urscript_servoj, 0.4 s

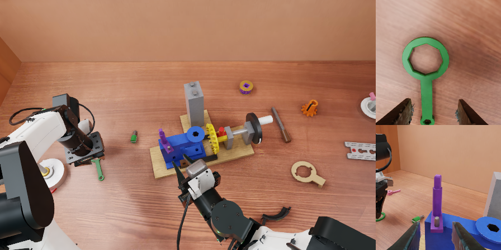R joints 59 100 25 75 22 0, 271 71 185, 81 59 0, 59 -81 2, 28. L joints 17 111 71 -49 1 -7, 332 353 43, 3 -1 -100, 42 -91 3, 39. Camera 54 8 754, 49 8 -87, 5 -100 -6
servoj([1.0263, 1.7413, 0.4293, 1.3084, 0.3842, -0.0057]) # right
rq_move(178) # right
servoj([0.2946, 1.9423, 1.2446, -0.8525, 0.0187, -0.1255]) # left
rq_move(147) # left

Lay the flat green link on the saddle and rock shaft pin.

rq_move(177) # right
servoj([0.3073, 1.9864, 1.2023, -0.8015, -0.0008, -0.1214]) # left
rq_move(148) # left
